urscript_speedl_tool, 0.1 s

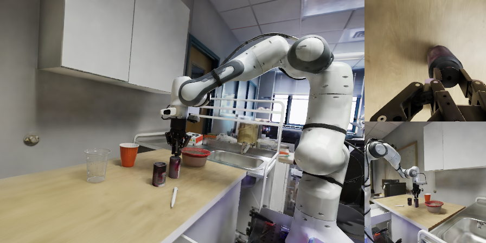R -9 196 818, 2 100 2, 82 -1 -57, 30. Camera 464, 1 6 100, 100 -9 0

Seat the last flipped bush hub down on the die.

speedl(in_tool([0.001, -0.002, 0.012, 0.00, 0.00, 0.00]), a=5)
rq_move(255)
